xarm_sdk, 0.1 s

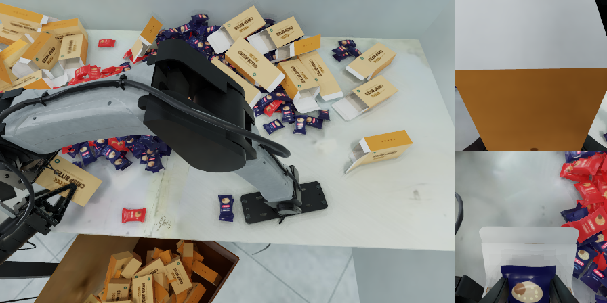R 149 109 151, 36 49 -80, 82 -58 1, 28. L 103 73 88, 71 -69 -17, -45 -62 64, 40. Camera -121 -246 599, 43 -7 -90, -18 -98 -1
right.set_servo_cartesian([148.8, 109.0, 151.1, 179.1, -37.1, 55.4])
right.set_gripper_position(246)
left.set_servo_cartesian([103.4, 72.7, 87.5, 104.7, -48.7, 34.8])
left.set_gripper_position(345)

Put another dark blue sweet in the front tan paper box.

right.set_servo_cartesian([146.2, 106.1, 152.3, 180.1, -34.5, 53.9])
right.set_gripper_position(150)
left.set_servo_cartesian([103.3, 72.7, 87.3, 104.7, -48.7, 34.8])
left.set_gripper_position(333)
